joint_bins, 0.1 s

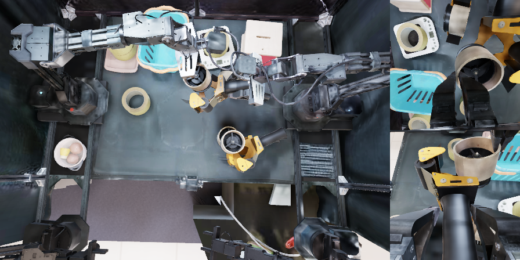R joints 2 -30 34 -3 40 5, -11 -114 263, 0 70 -72, 100 0 0, 45. L joints 6 9 -16 4 77 3, 66 1 273, 11 -33 -94, -99 -6 -9, 4. Camera -280 -4 959, 18 0 -98, 3 -100 0

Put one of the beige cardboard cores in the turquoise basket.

128 128 128 128 128 128 135 135 129 126 114 129 137 0
